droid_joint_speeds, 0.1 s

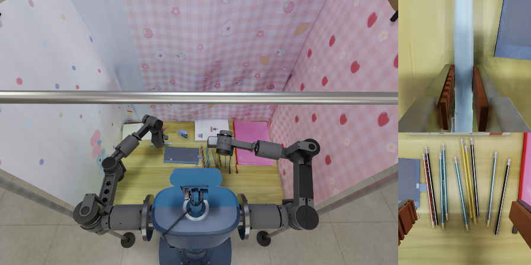R joints 20 82 -87 -95 -89 -101, 418 -130 186, 34 1 -94, 1 -100 0, 68. L joints -1 88 -34 -93 77 56, 541 219 20, 9 -17 -98, -100 -6 -8, 13. Camera -172 3 1196, 56 -2 -83, -1 -100 2

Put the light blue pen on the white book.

[-0.22, -0.20, -0.21, -0.34, 0.67, 0.32, 0.08, -0.23, -0.06, -0.11, -0.12, 0.18, -0.09, 1.00]
